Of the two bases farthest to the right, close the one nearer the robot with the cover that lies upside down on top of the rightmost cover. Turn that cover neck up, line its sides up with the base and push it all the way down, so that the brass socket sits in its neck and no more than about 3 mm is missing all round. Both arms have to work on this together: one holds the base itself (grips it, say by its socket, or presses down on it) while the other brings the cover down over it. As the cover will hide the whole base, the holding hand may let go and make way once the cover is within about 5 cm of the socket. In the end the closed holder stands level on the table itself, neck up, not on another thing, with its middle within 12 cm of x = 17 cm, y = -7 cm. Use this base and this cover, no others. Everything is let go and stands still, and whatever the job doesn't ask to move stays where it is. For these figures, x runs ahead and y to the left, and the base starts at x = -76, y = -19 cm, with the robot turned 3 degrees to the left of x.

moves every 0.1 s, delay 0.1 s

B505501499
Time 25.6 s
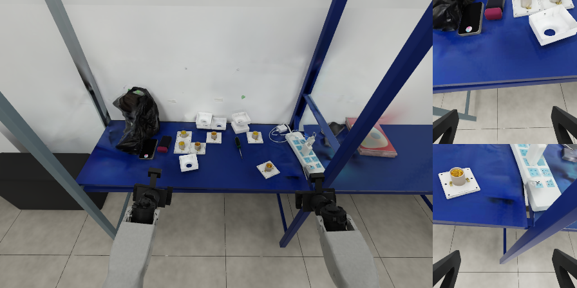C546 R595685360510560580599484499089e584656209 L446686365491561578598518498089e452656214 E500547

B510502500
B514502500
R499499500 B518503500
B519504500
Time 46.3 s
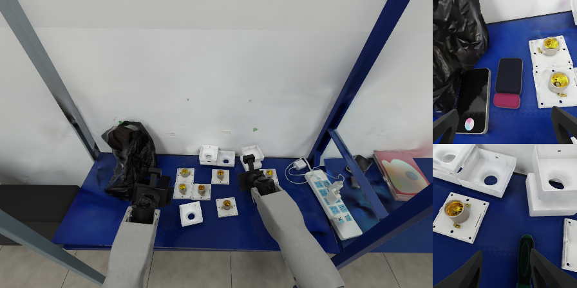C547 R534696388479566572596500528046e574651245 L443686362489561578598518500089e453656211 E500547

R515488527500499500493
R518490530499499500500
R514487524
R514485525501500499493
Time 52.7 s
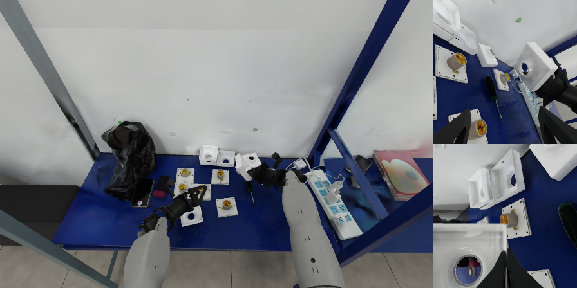C547 R536688384441555559555581480002e561650244 L489682359565512575547416473065e468657212 E500547

R484500472493506517498e482505472 L528496499501504481500e504499508
R482498482497503511498e500505481 L518497500501503488500e498500505
R489500483497504510498 L515499500501503490500
R501501490497504506498 L503499502501501493500
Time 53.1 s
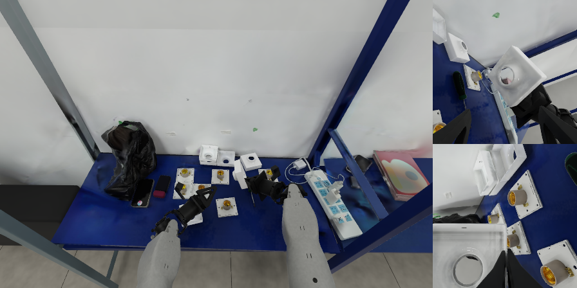C547 R531689374435548559537588470002e555652235 L500681358570495572525408469065e471657214 E500547

R498498488497504509498e505504484 L511498502501501490500
R488498484497504511498e507505480 L517497500501502488500
R492501482497504510498 L518497500501502488500e498499507
R503506488497503504498 L511499501501502494500e491500504
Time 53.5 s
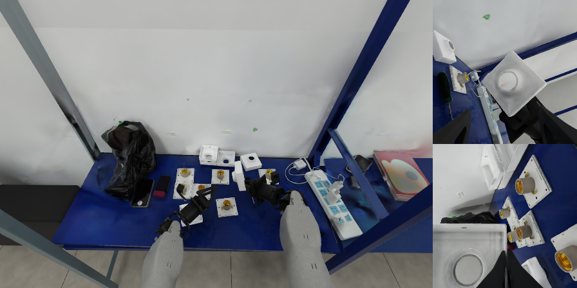C547 R529687370433541561523591465002e555653230 L503680358569484570511406468065e473656216 E500547

R499502491497502505498e514504489 L505499501501502496500
R492496493498502506498e518505489 L499498503501500495500
R499497493499502504498 L506497501501501494500
R506502493498503503498 L509498500500501495500e495500504
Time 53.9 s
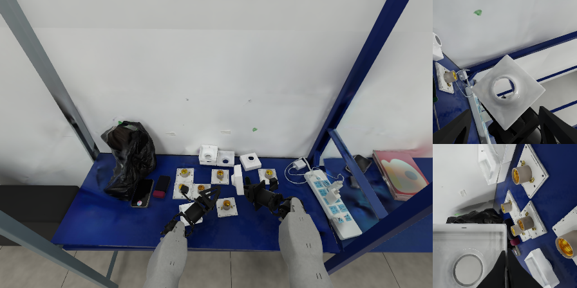C547 R527688366431538562515591461002e558655225 L506680358569478569503406466065e471656218 E500547

R500502492498502505498e517503489 L509498500500501495500e494500504
R496500492499502505498e523504489 L506499500501501495500
R500501492499502503498 L500500502501500496500
R508502497 L501499502
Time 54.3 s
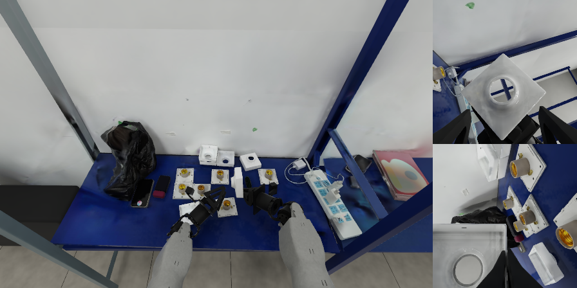C547 R526688363431536563509590458002e563656222 L510679358569472567495406466065e471656219 E500547

Re508501498 L501498502
R498498500e509501500 L500498501
R501498501 L500498501
R504498502
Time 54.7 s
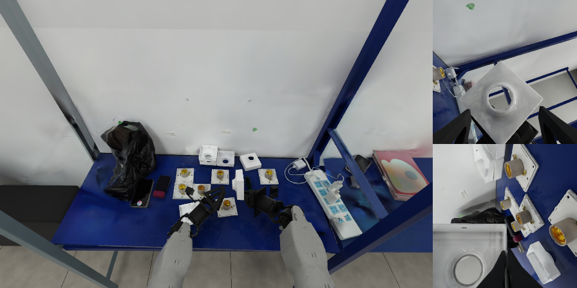C547 R526690362431537563508590457002e565656220 L510679358569472567495406466065e471656220 E500547

R502497502
R499497501
R500498501
hold
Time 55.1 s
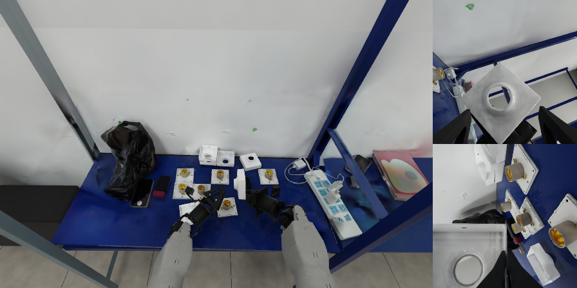C547 R527689362432536564508590457002e565656220 L510679358568471567494406466065e471656220 E500547

hold
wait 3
L507499508500500499500
L512498514
L514497516499500499500
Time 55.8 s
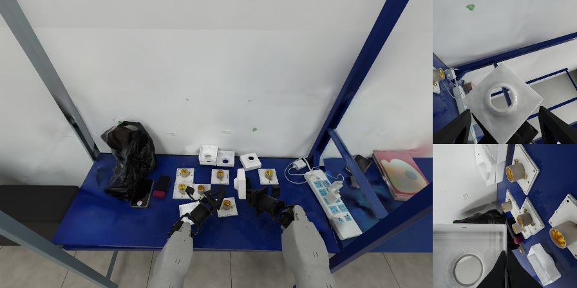C547 R528689362432536564508590457002e565656220 L511680360568471567494406466065e472656221 E500547

L514495511
L512497507e496499508
L510501503e492500505
L507503502500501500500
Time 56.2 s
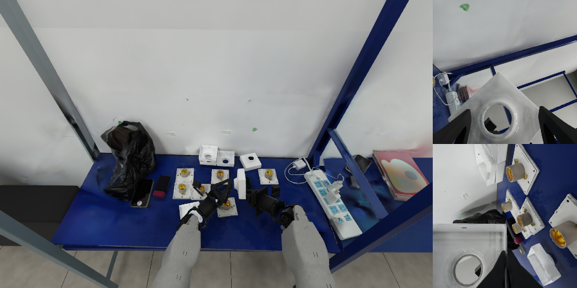C547 R528689362432536564508590457002e565656220 L518677364567469567491407465065e474655226 E500547

L500503504
L503501504
L504498503
L504499502500500500494e493500502
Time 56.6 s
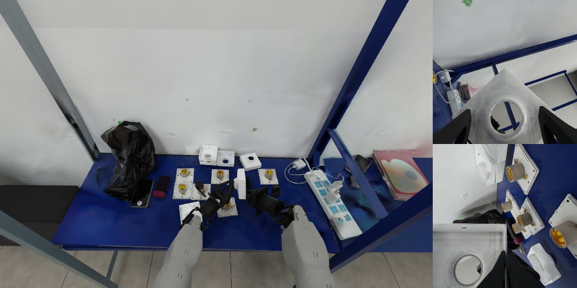C547 R528689362432536564508590457002e566656220 L519678365568470567492406466065e473655227 E500547

L506501500499500500494e492500501
L503502499499501501460
L499502499500501501460
L499501499500500501460
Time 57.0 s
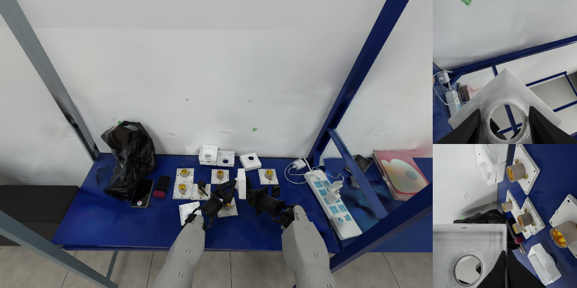C547 R528689362432536564507590457002e566656220 L521678365567470568491406466046e472655228 E500547

L499500499500500501460
L499501499500501500460
hold
hold
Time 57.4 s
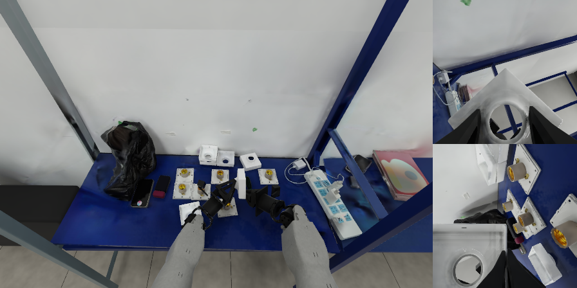C547 R527689362432536564507590457002e566656220 L521678365567470568491406466046e472655228 E500547

hold
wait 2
R500500500500500500516
R500500500500500500516
R500500500500500500513
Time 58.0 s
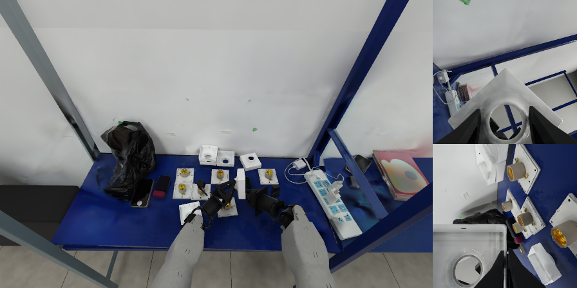C547 R527689362432536564508590457010e566656220 L520678365568469567491406466046e471655228 E500547

hold
hold
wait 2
R515500499502498498505
R530500498504496496505
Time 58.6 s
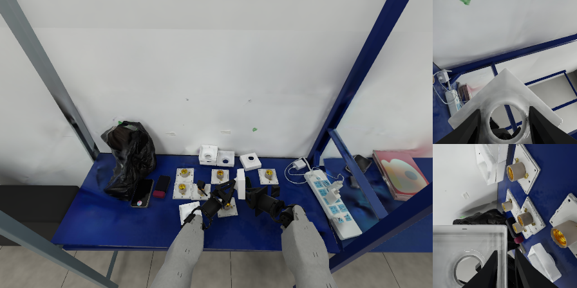C547 R527689362431536563508590458018e567656220 L520678365568469567491406466046e471655228 E500547

R530501498504497496500e544501500
R520504497507496492500e549499500 L497502496501500508490
R507506494511491489500 L495504492503501515490
R504509494512490487500 L490503489504502517490e471502489
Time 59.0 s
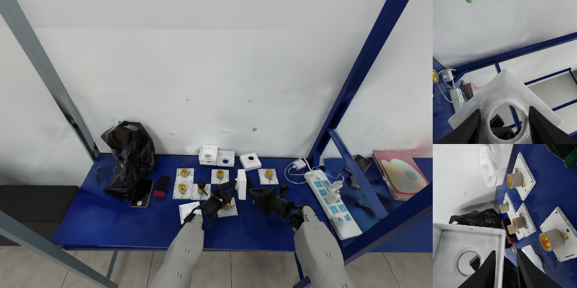C547 R535689361430535563517593467021e580656220 L521678365570474566497406465046e469655227 E500547

R502508495512490487500 L486507489503502517490e470501488
R499509493511490487500e541493506 L486509488503502518490
R500510493511491487500e542491507 L488507489503501517490
R505510495513491486493 L491504489503502516490
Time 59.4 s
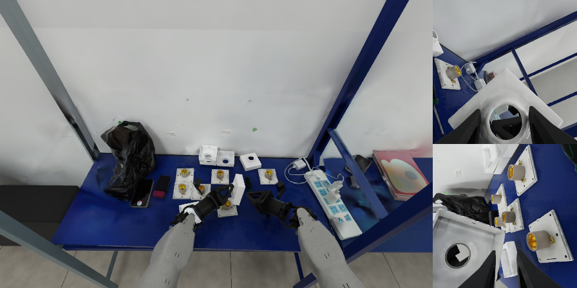C547 R532692358427536558535593487021e592655221 L517680361576489564520410461046e459656223 E500547

R507509497513491486493 L491505488503502517490
R503508497512491487491 L491505488504502517490
R499508495512490488500 L489506488504502517490
R499508495512490488500 L489506489503502517490
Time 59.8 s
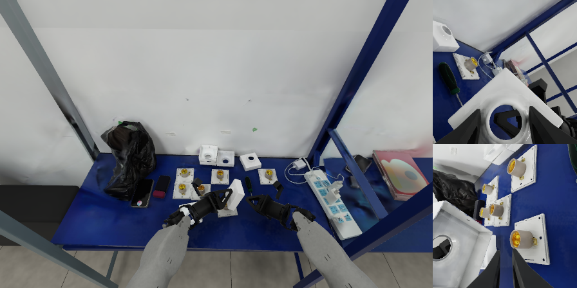C547 R533695356426539556552585510011e604652224 L514682357579505561539419456046e451656219 E500547

R502509495512491487500 L490505489503502517490
R502508497513491488500 L491505489503502517490
R501507496513491488500 L490505489503502517490
R500508495512491487490 L490505488503502517490
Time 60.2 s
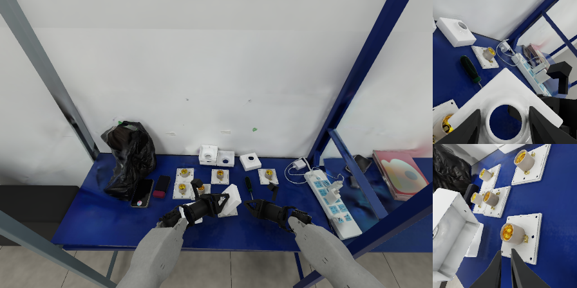C547 R531698354426541553562571532010e610649227 L511684354576522561557433452046e443654216 E500547

R500507496512491488490 L490505488503502517490
R499507496512490488500 L491506488503502517490
R499506496513491488500 L491506488503502517490
R500507496513491488500 L491505489503503516490
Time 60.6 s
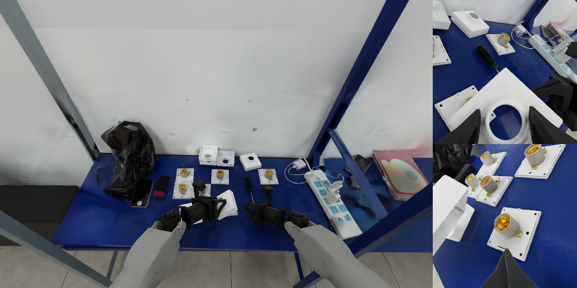C547 R530701351426545550568552552000e615646230 L507687349570538560570451448046e436653214 E500547

R500507495512490488500 L490505489503503516490
R499507495512490488500 L489505490503502517490
R500506497512491488500 L490504489503502517490
R500505497511492489500 L492504489502502516490
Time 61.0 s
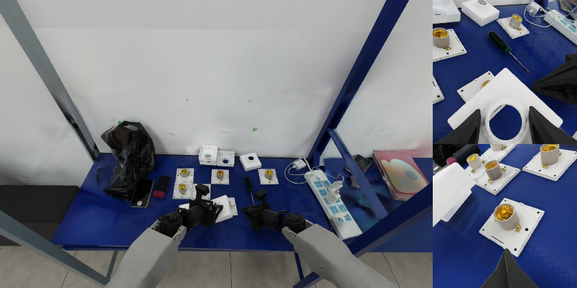C547 R528705349427549549566530569000e619644233 L504689346561551560578472445046e429651213 E500547

R500505497510493491500 L493504491502501513490e493497496
R500504497508494492500 L493503493502501511490e495498496
R501502499504497496500 L497502495501501505490
R500502499504497496500 L497502495501501505490
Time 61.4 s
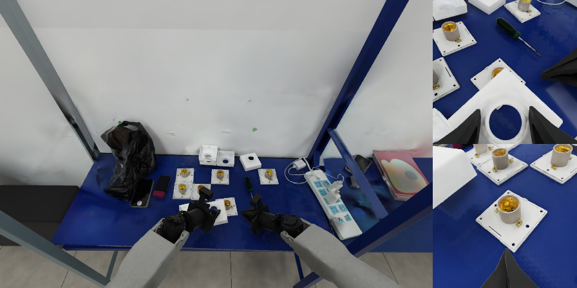C547 R528707347429552548562513577000e621642235 L501691343552560561581487443046e426649212 E500547

R499503498506495494500 L495503495501501508490
R499504497507494493500 L495503493502501510490
R500503498506495495500 L496502495501501508490
R501501500503498497500 L497500497501501504490
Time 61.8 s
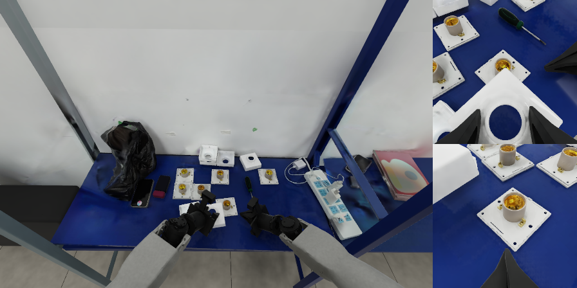C547 R527709346430553547557502582000e622641236 L500692341547564561581497442046e424649211 E500547

L498499499
hold
R501501498
R501501498
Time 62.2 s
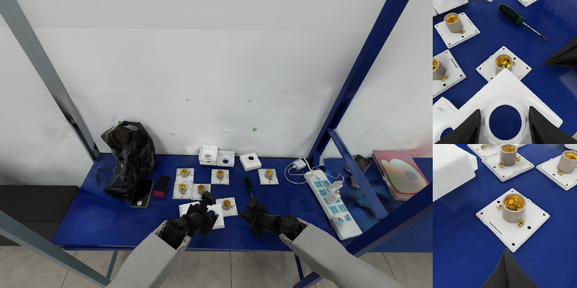C547 R528708347430553548556500583000e622641237 L500692340546565561581499441046e423648212 E500547

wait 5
R494504506501500502500 L504501507
R487507513503499504500 L508501514
R482509516503499505500 L511502518
R477506516503499506500 L513498520501499499490
R480509514503499505500 L512498519
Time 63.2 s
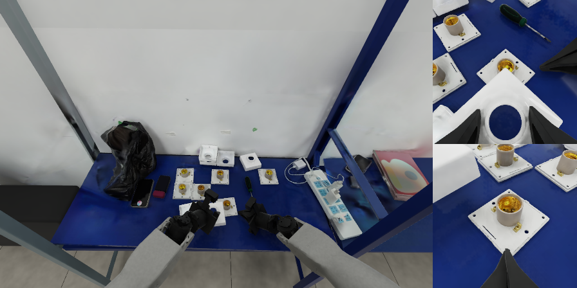C547 R525712351428549549556499583000e618643239 L501693344545565561581499441046e426649215 E500547

R484514512503499504500 L513501517
R492515505 L512502518500500499490
R497512500 L512500519
R501511495 L512502518501500498490
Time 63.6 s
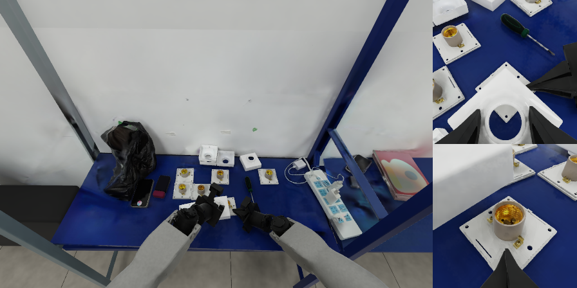C547 R520716354425544550555499583000e610645243 L506694351545565562581499442046e431650221 E500547

R505512493 L512504517
R507511492 L511508513501500499490
R508510490 L509509510
R508510488 L507508508501500499490
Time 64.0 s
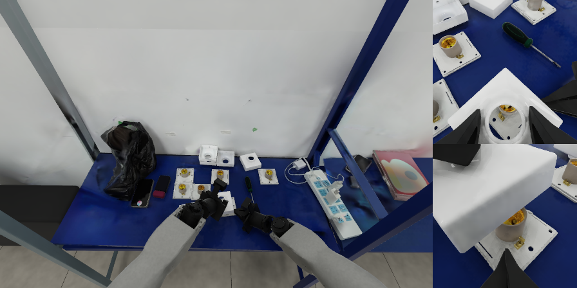C547 R520716354424541551555498584000e610645242 L509696357545563563582499442046e435651226 E500547

R508510490498500498500 L504505505
R506510492498500498500 L504503504
R505510494497500498500 L504504503
R504510494497500498500 L506505504500500498490
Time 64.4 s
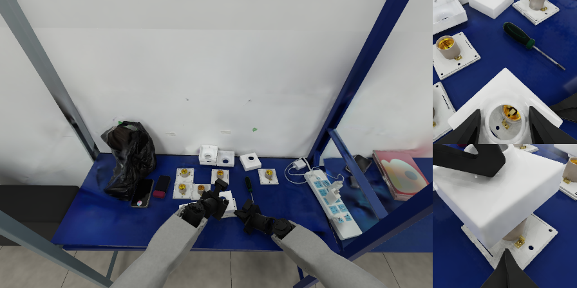C547 R521716353424541551555498584000e611645241 L510699358545562564582499442046e437651227 E500547

R504510494 L505505504
R504509495 L505506504500501499490
R504508495 L504503503
R504508495 L503500502
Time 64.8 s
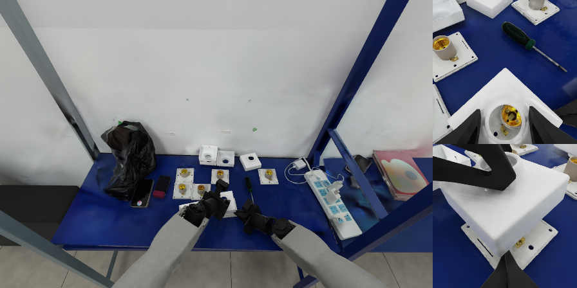C547 R521717353424541551555498584000e611645241 L511701360547562564581498442046e438652228 E500547

R504508495 L502499501
R503508495 L502499501
R503508495 L502499501
R504507496
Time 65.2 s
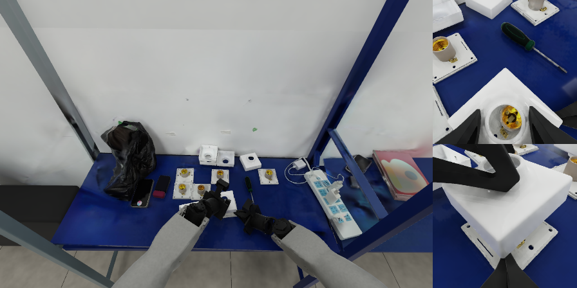C547 R521717353424542550555499584000e611645241 L512701360547561564581498442046e438652229 E500547

R504508495
R503507495
R503507496
R503507496
R503507496
R503507496
R503507496
R503507496
R502499497
R501490499
R504489496 L501500499501499500490
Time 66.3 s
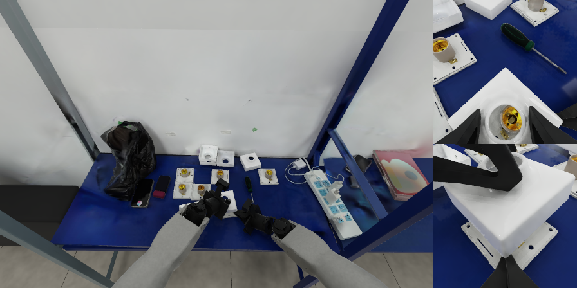C547 R522716352425544550555499584000e612645241 L512701360547561564581498442046e439652229 E500547

R505488495 L501500498
R510484489502501502500 L503502495501500499490
R513481487502501503500 L504501494502500499490
R513481487502500503500 L504502492
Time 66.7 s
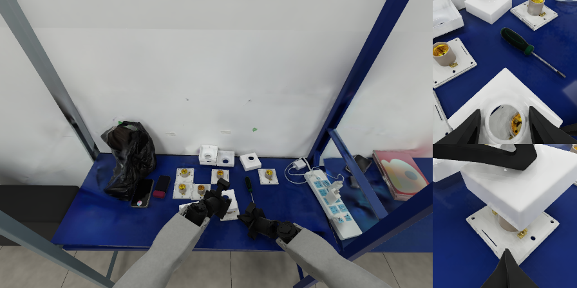C547 R526716346426547548555500584000e618643237 L513700361547559565581499442046e439652229 E500547

R507483496503500502500 L503503493501500499490
R503479500503500503500 L503502494
R500476502503500503500 L502502495
R499476502504500503500 L502502495501499500490
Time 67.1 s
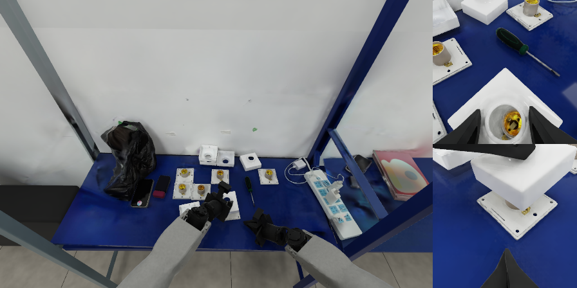C547 R531714341426548548555500584000e624641232 L514701358548558566581499442046e439652227 E500547

R501481502503501503500 L501501497
R500483502503501503500 L502501496
R498482503503500503500 L501501496501500499490
R498480504503500503500 L501500497
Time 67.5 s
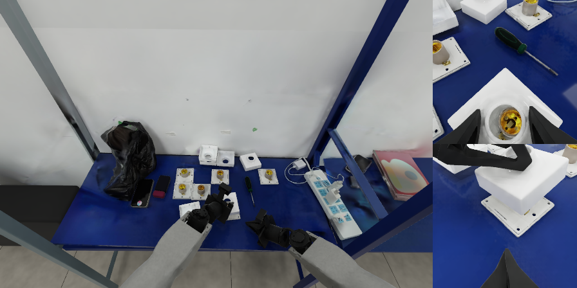C547 R533712338427547548555500583000e627640230 L515701358548557567581499442046e440653226 E500547

R499480505503500503500 L501501496
R498482505503500503500 L500501497
R496485506503500503500 L500501498
R494486507503500503500
